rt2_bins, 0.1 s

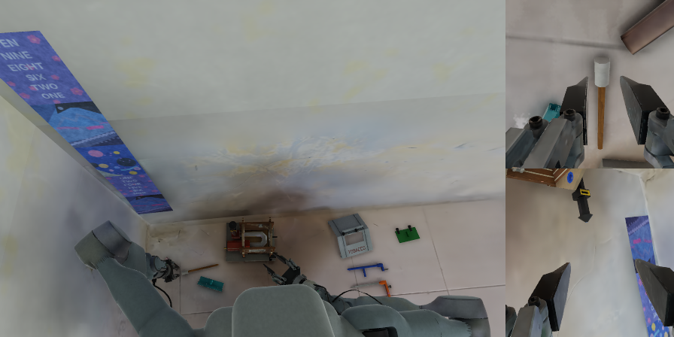R 250 -37 316, 67 64 -37, -64 75 14, 55. L 272 363 56, 4 -23 -97, 99 15 0, 25. Camera 64 36 1572, 41 -3 -91, -8 -100 -1

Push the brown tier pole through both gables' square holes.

0 128 128 128 128 128 128 114 128 128 122 128 128 128 192
